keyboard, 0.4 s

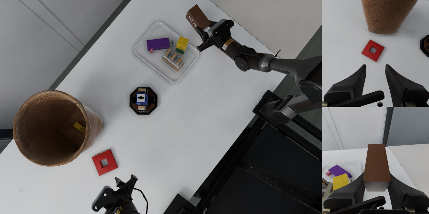R 169 798 379, -57 39 72, 78 -2 63, 41. L -168 765 -224, -46 82 34, 60 1 80, 42. Camera 938, 0 100 7, 100 0 0

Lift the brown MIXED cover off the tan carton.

R> d17 f38 w2 k4 l2 x41
